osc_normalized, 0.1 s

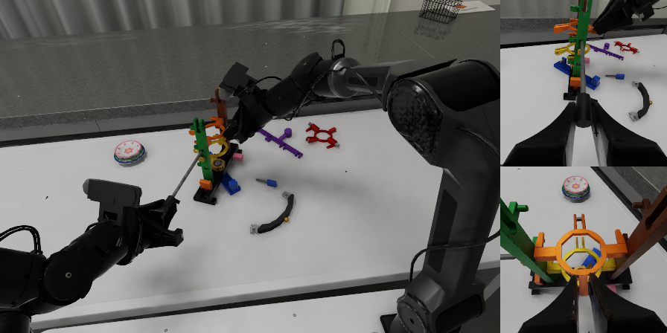R 391 -25 142, 27 64 -72, 92 -39 0, 8. L 210 97 131, 83 -42 -37, -41 -91 11, 15. Camera -172 -31 582, 72 -4 -70, -9 -99 -4

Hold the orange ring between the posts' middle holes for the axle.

[0.000, 0.000, 0.000, 0.000, 0.000, 0.000, 1.00, 0.004, -0.007, 0.002, 0.000, 0.000, 0.000, 1.00]
